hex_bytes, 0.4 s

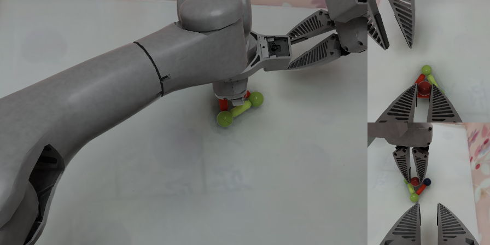R 276 682 316, -50 86 -9, -17 0 99, 42. L 181 729 252, 30 95 3, 7 1 -100, 32. Camera 799, 9 97 24, 100 -9 0

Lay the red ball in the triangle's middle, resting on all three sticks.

800800800800800800A1A7C28048AA800800800FFF
